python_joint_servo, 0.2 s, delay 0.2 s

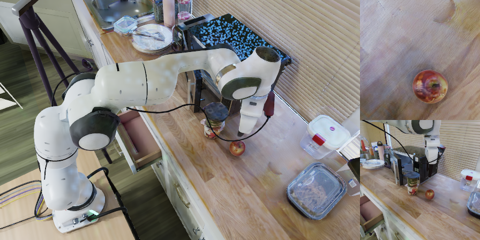R joints -9 19 -6 -84 1 103 77, 647 -173 223, 0 0 -100, -73 -69 0, 83. Camera 178 -485 983, 30 49 -82, 85 -53 0
arm.servo_j([-0.163, 0.325, -0.105, -1.462, 0.020, 1.803, 1.341])
arm.gripper.move(0.083)

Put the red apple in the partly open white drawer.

arm.servo_j([-0.166, 0.385, -0.104, -1.548, 0.028, 1.952, 1.334])
arm.gripper.move(0.084)
